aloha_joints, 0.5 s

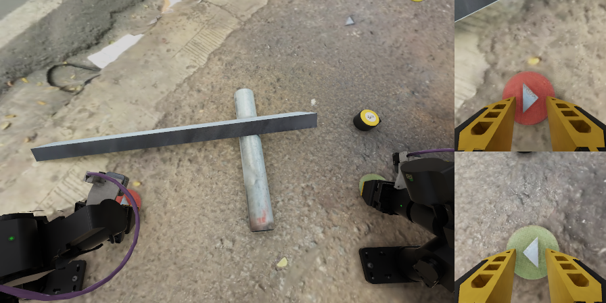R joints 24 37 12 -39 16 30, 164 -378 18, 51 -9 -86, -17 -99 0, 38. L joints -66 68 22 -26 -23 -48, 143 235 9, 49 -12 -87, -25 -97 -1, 39. Camera 49 2 547, 39 -3 -92, -4 -100 2
[-1.158, 1.182, 0.390, -0.446, -0.408, -0.834, 0.42, 0.420, 0.639, 0.204, -0.677, 0.286, 0.521, 0.41]

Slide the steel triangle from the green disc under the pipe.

[-1.141, 1.206, 0.372, -0.396, -0.406, -0.820, 0.41, 0.442, 0.621, 0.176, -0.671, 0.300, 0.530, 0.40]
